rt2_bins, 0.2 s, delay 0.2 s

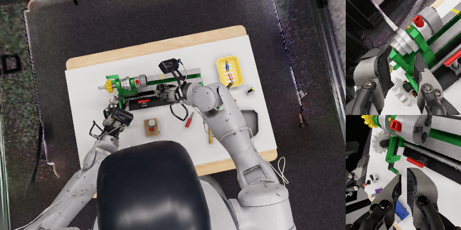R 422 -47 174, 35 69 -64, 26 -72 -64, 6. L 415 82 168, 87 -43 -25, -49 -74 -46, 25. Camera 155 -49 1361, 14 -3 -99, -20 -98 0

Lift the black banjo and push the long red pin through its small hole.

0 130 118 127 128 132 130 244 123 120 128 139 115 104 203
